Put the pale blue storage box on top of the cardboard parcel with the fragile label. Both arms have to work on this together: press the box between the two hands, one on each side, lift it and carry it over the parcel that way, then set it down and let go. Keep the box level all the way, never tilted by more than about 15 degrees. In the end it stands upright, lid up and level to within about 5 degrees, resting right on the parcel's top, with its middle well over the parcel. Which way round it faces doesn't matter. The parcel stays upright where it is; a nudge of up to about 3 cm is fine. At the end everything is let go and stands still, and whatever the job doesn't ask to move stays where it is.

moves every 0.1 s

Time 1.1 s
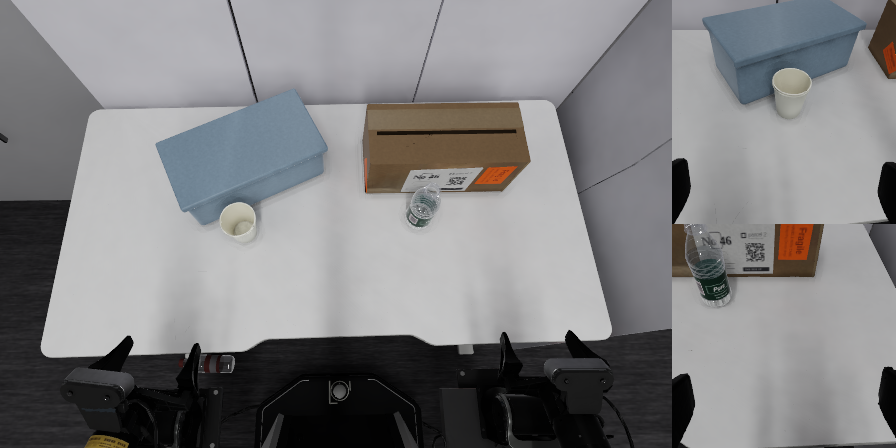C569 R586669269500551586600498501100 L440660264511547587599495490100

R494497510498497502500 L500501507499499499500
R488494520496494504500 L500501514498498499500
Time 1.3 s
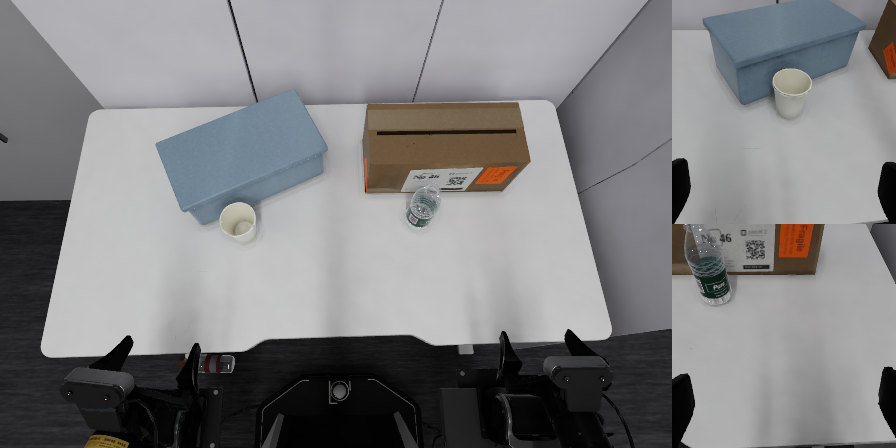C569 R585670270499553585600499502100 L440660265510547587599495491100

R479488536494491506500 L499502526496496498500
R471483547493488509500 L499504534495495497500
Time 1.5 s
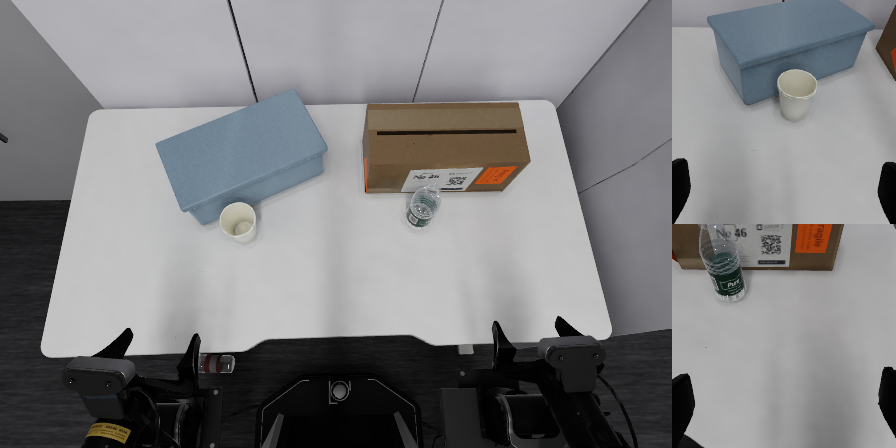C569 R581669276492558581600503508100 L439661269508550586600495494100

R464481557493487510500 L498505541494494495500
R459482562493488511500 L496506545494494493500
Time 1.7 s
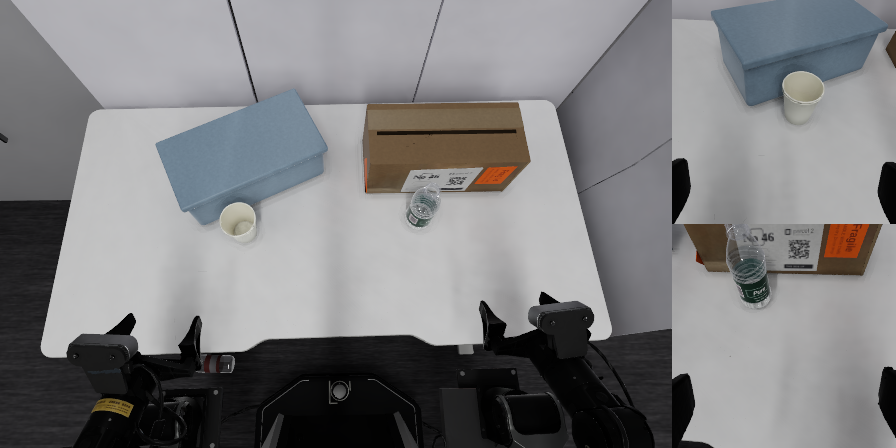C569 R575666285483562577598508515100 L438661275506553585600492498100

R455484565494489511500 L493506547495494492500
R453486565494491511500 L492506547495494491500
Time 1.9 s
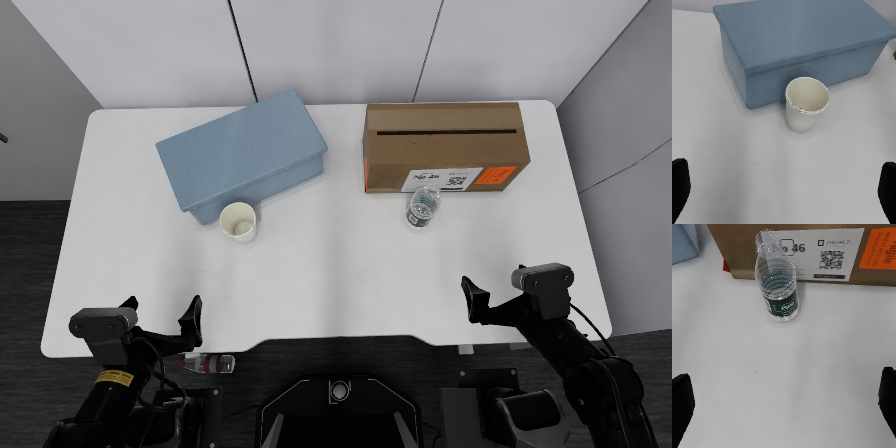C569 R568665295474565572597515521100 L437663283506556583599488501100

R452488564495492511500 L490507546496494491500
R451489563496492510500 L488506546496494491500
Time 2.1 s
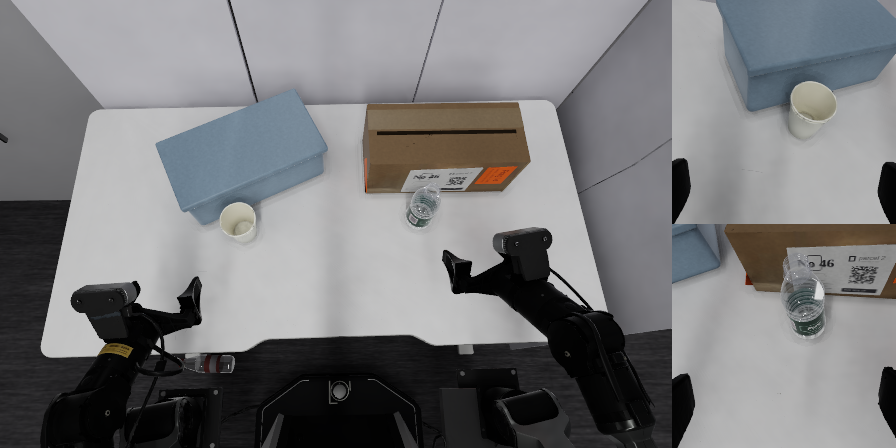C569 R560663305467566567594522524100 L435665290506559581598483505100

R449490562497492509500 L487504546498494492500
R448491561497493509500 L486502547498494492500
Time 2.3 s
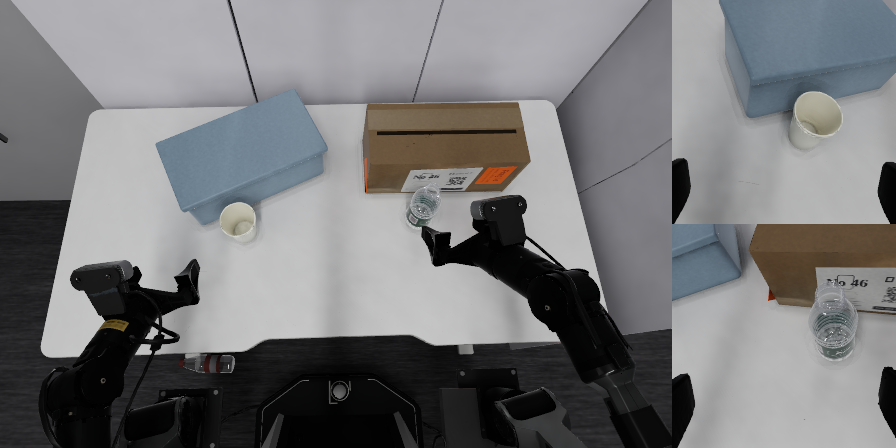C569 R553663313463567564593526527100 L434666295506560580598480507100

R447493560498494509500 L484504546499494492500
R447493558499494509500 L484505546499494492500
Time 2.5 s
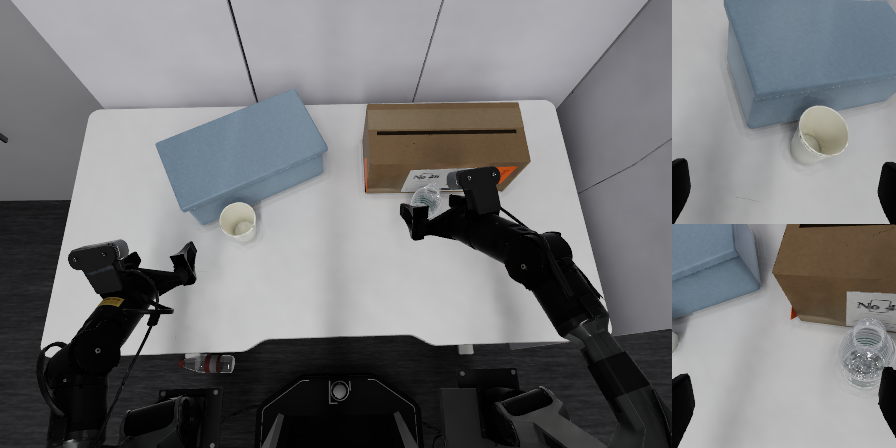C569 R544663323457567560590531529100 L432667302506561579596476511100

R446494558500494509500 L484506546499494493500
R445494557500494509500 L484507546499494493500
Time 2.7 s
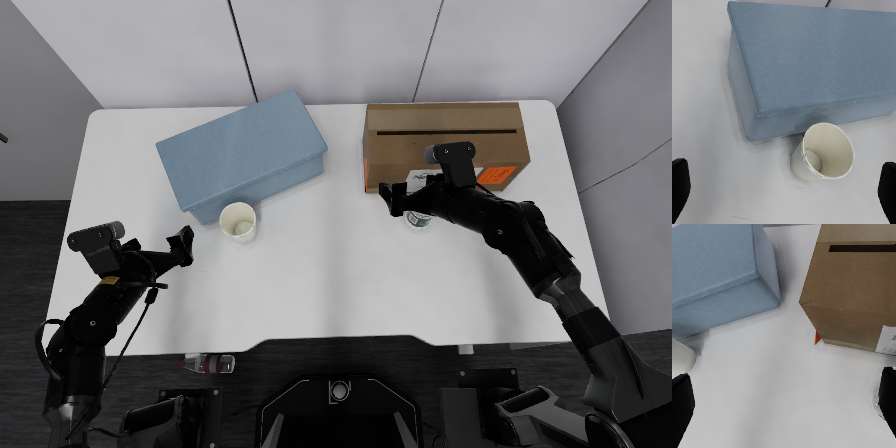C569 R533663335451566557587537532100 L429669311507562578595471514100

R444495557500494509500 L484509545499494494500
R444496556501494510500 L484511545499494494500
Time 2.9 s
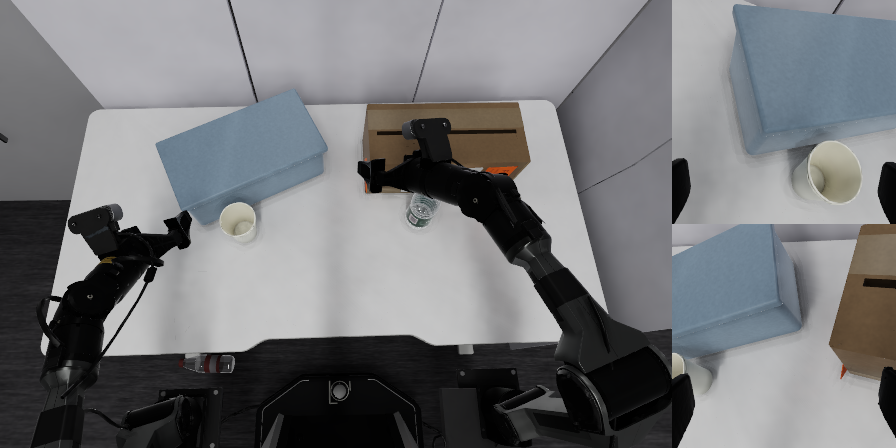C569 R523663345446563556584542535100 L426671318507564577593468518100

R445500554501494510500 L485512545499493494500
R445502553501493511500 L485512545499493493500
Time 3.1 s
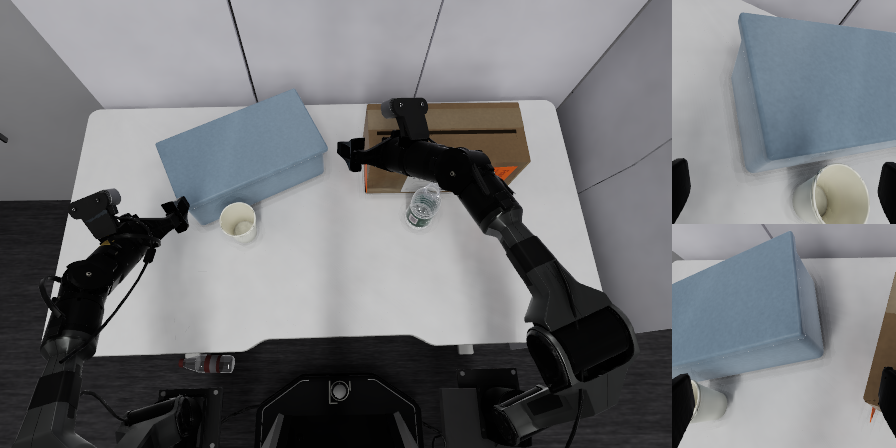C569 R514663354440559554580546537100 L424674326507564576591465521100

R446506553501493512500 L485513544500493493500
R446509553502493512500 L486514544500494494500
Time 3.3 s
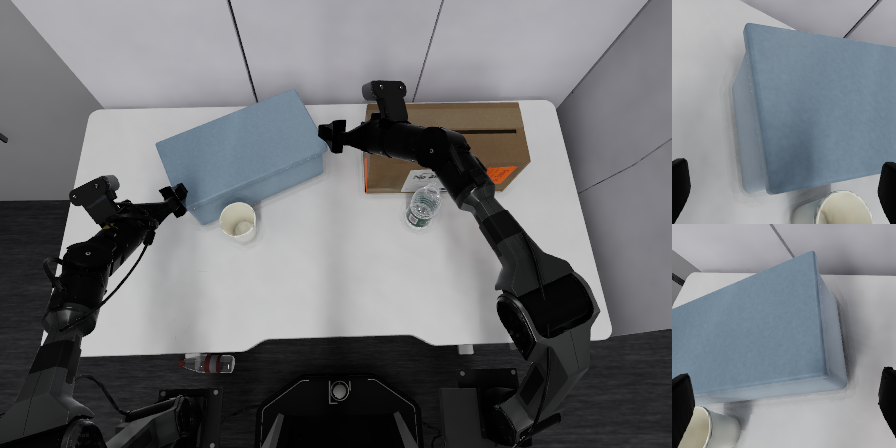C569 R505665364435555552576552540100 L421676333507564576589462524100

R453513548502494512500 L488513540500494494500
R459515543503495512500 L488512537500494495500
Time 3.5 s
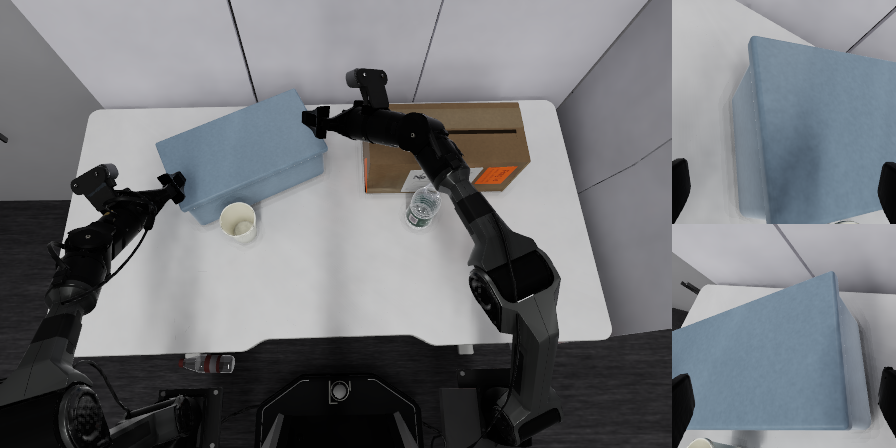C569 R497669373430550551571556542100 L419679339506564576587459527100

R469515534503496510500 L490509530501495496500
R476514527503496509500 L492508526501496496500
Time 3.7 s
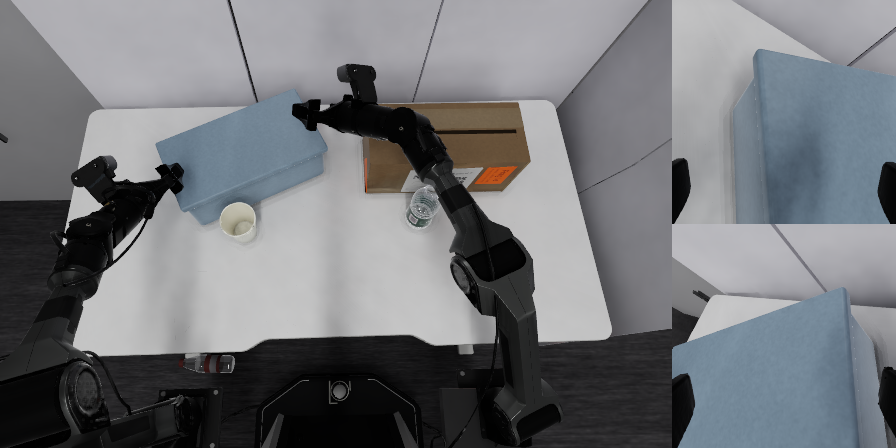C569 R492673379427545551567560544100 L417680343505564577586457529100

R484510518502497507500 L494505519501497497500
R489506512502497505500 L496504514501498498500
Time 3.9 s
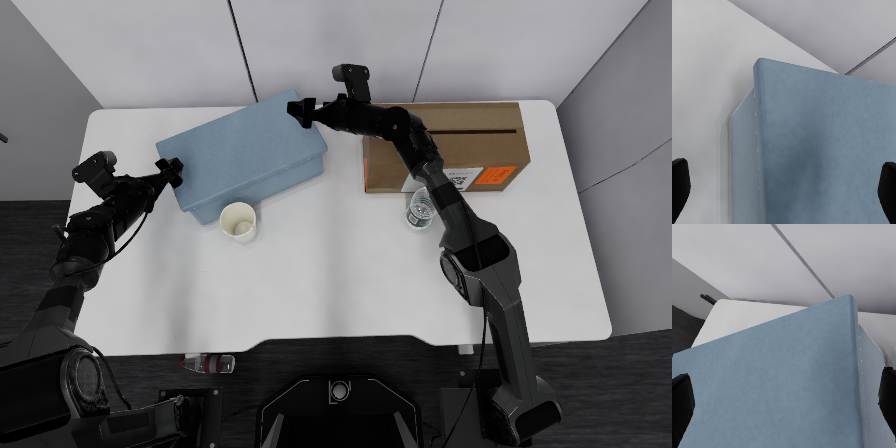C569 R489675382424542550564562545100 L417681346505564577585456530100

R494501505501498503500 L497502509
R496497501 L498501506
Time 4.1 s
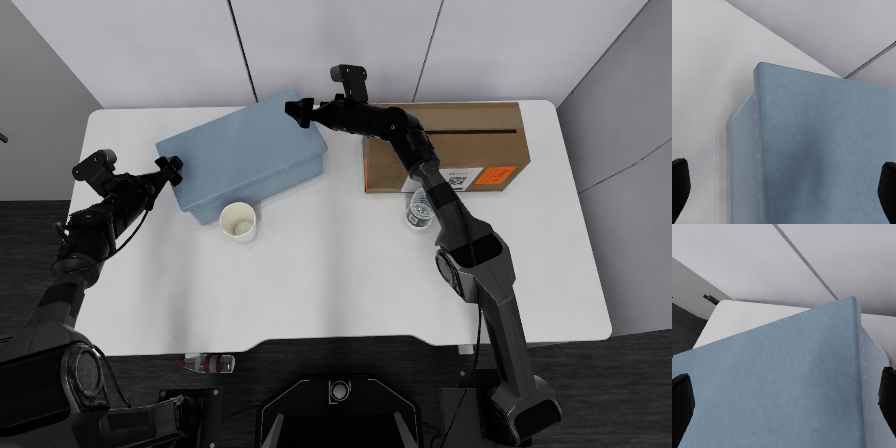C569 R488677382423541549563562546100 L416681347505563577584456530100

R498495499 L499501504
R499494499 L499501503
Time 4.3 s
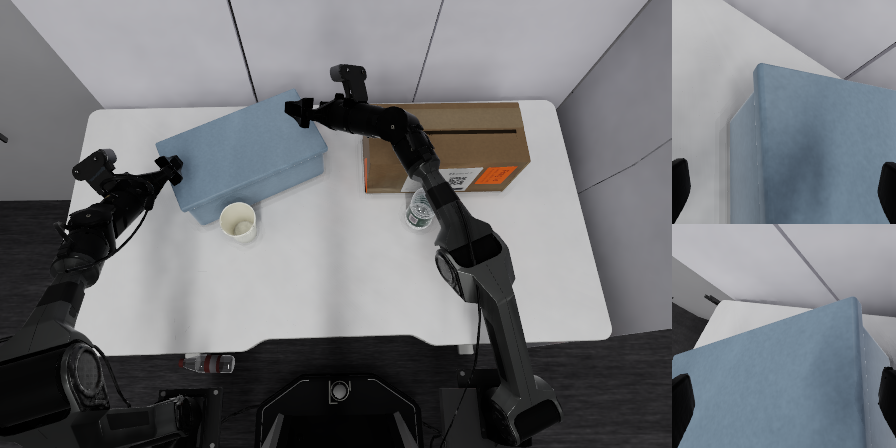C569 R488676382423541549563562546100 L416681347505563577584456530100

R499495499 L499501503
R499495499 L499501502
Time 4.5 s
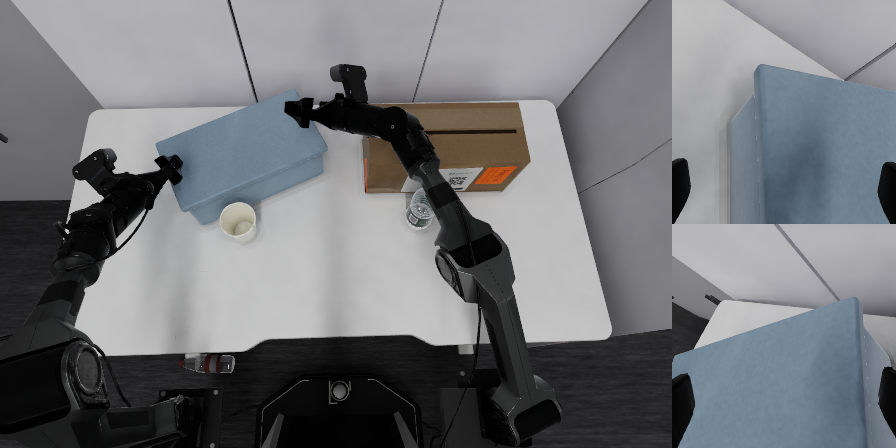C569 R488676382423541549563563546100 L416682348505563577584455531100

R499496499
R499497500
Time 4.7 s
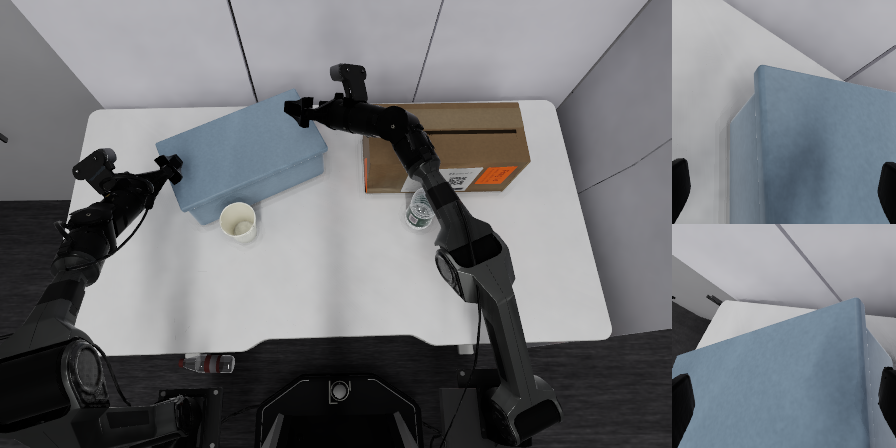C569 R488676382423541549562563547100 L416682348505563577584455531100

hold
hold
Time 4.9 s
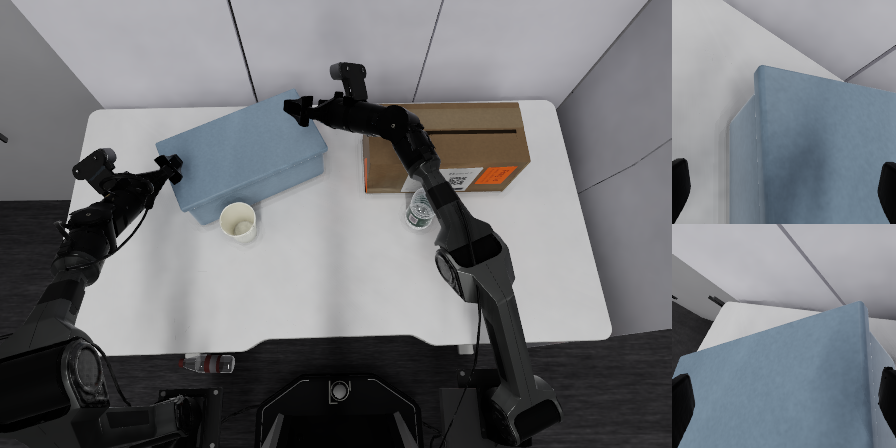C569 R488675382422540549562563547100 L416682348505563577584455531100

hold
R501502500
R501502500
R501502500
R501502500
R500502500
R501502500
hold
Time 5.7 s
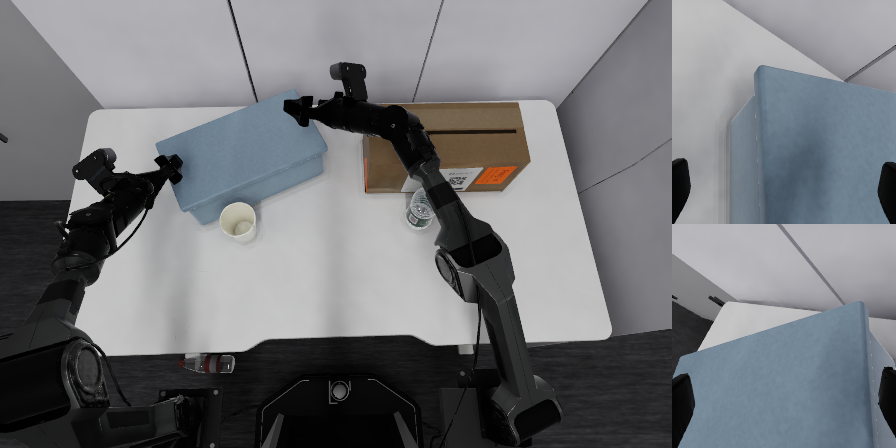C569 R488675382422540549562563547100 L416682348505563578584455531100

hold
hold
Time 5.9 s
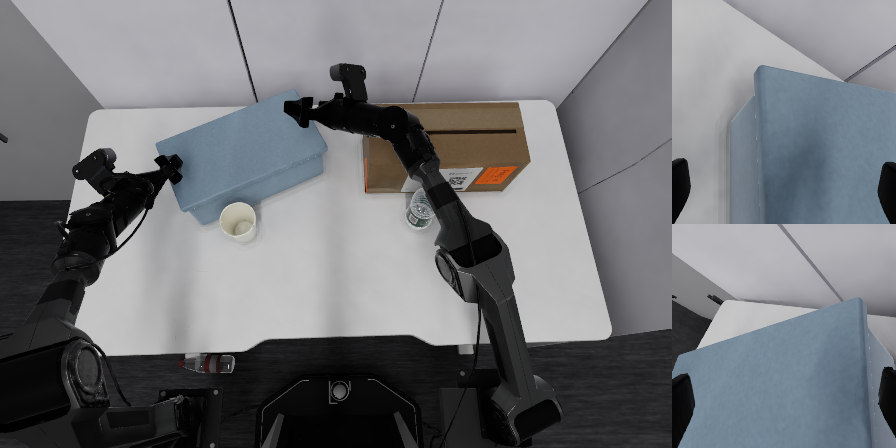C569 R488676382423541548562563547100 L416682348505563578584455531100

hold
hold
R501500498500502496500 L501500504500498497500
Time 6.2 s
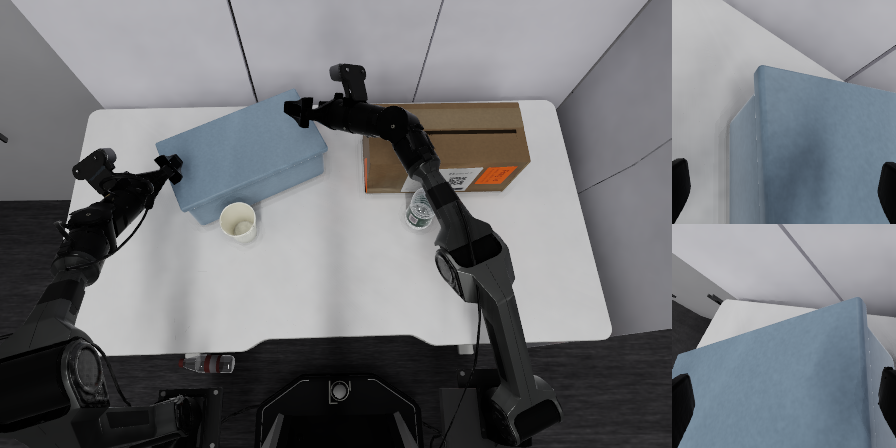C569 R488676382423541548562563547100 L416682348505563578584455531100

R502502496500503492500 L502501507500496495500
R502514495500505489500 L503505510500495494500
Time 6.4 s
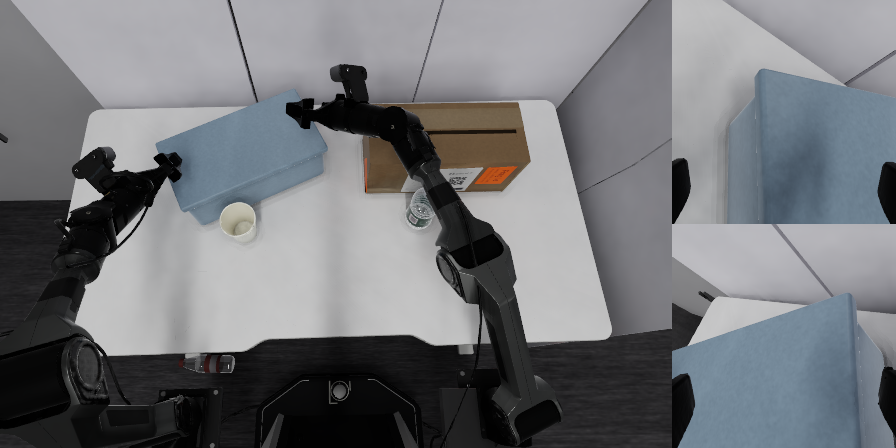C569 R489677382426545550566560545100 L416682349505563578582453533100

R502524494500505488500 L505508511500495493500
R497530494500503492500 L508514517500497495500
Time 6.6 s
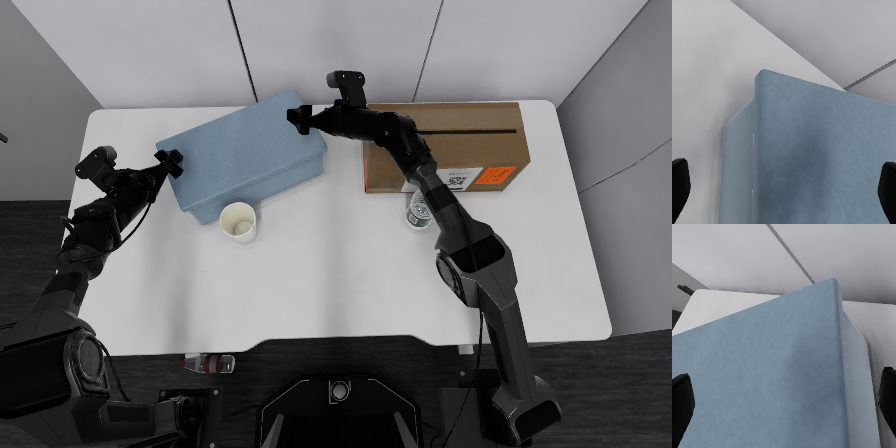C569 R490682380430550551571556543100 L416684351505563578579450535100

R494530496501502496500 L510517523
R492523497 L512516523
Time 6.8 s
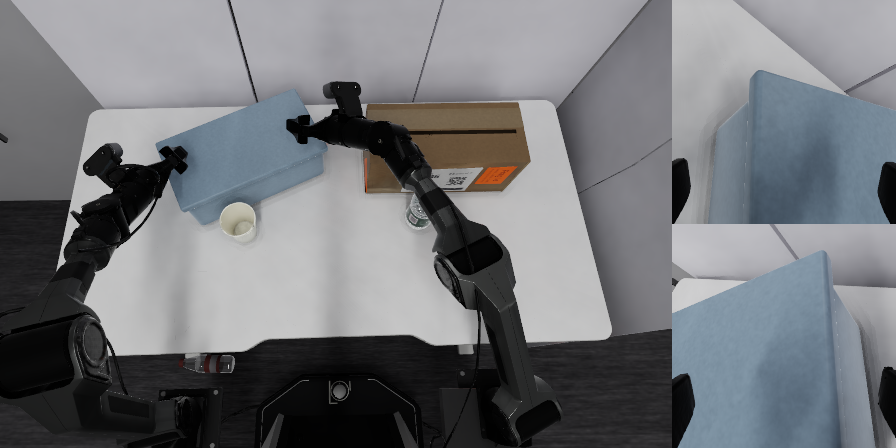C569 R489688379432552551573554542100 L417687355505563578578449536100

R490515497 L513513520
R488507496 L513507515
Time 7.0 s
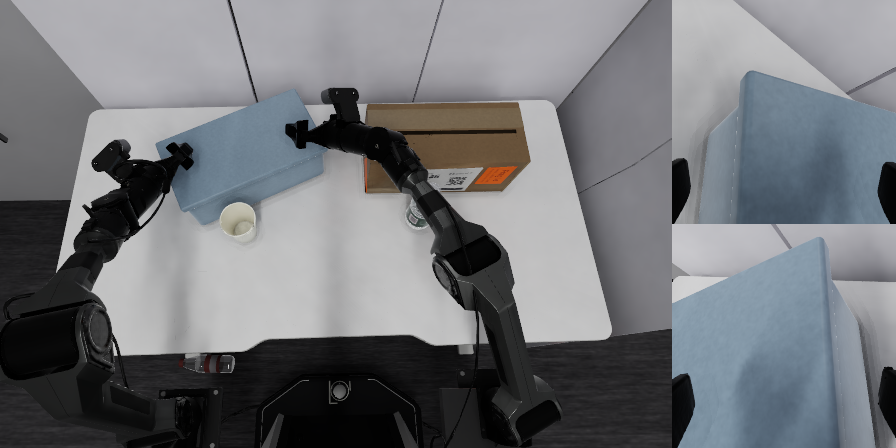C569 R488690379432552552573553542100 L419689358504563578578449537100

R486503495 L514503511
R484501494 L516500508
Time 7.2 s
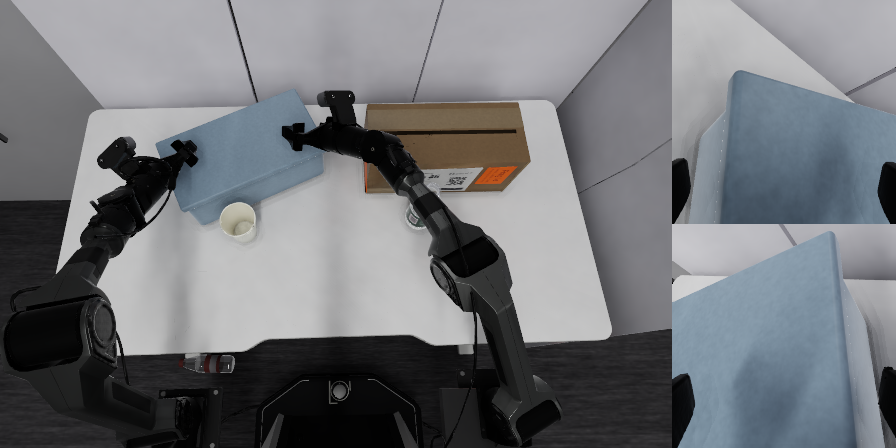C569 R486690378432551552573553543100 L420690360504563578578450537100

R484501492500499501500 L517499506500501499500
R482498490499498501500 L519496505501502497500
